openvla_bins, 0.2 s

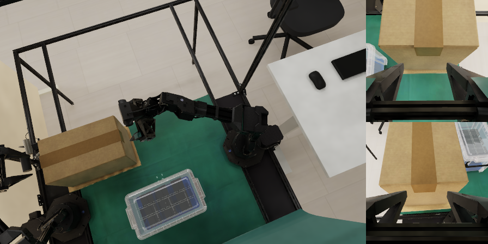R -548 153 852, 70 -1 71, 30 91 -28, 61. L -195 31 894, -67 45 59, -35 -89 28, 61. Camera 1105, -1 -29 -96

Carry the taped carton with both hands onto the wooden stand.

128 128 128 128 128 128 255 128 128 128 128 128 128 255
